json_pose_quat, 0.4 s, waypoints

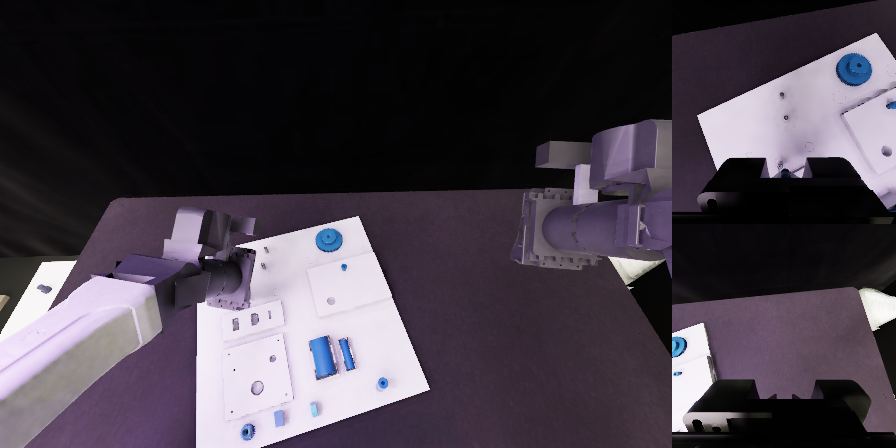R 362 -314 169, 56 -11 -82, -18 -98 1, 21. L 379 154 49, 46 -11 -88, -24 -97 -1, 10. Camera 166 -20 565, 58 -2 -81, -7 -100 -3
{"right": {"position": [0.362, -0.314, 0.169], "rotation": [0.030, 0.950, -0.085, 0.299], "gripper": 0.021}, "left": {"position": [0.379, 0.154, 0.049], "rotation": [0.027, 0.963, -0.119, 0.241], "gripper": 0.010}}

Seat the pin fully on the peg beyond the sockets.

{"right": {"rotation": [0.029, 0.950, -0.085, 0.298]}, "left": {"position": [0.379, 0.161, 0.038], "rotation": [0.025, 0.964, -0.120, 0.234], "gripper": 0.000}}
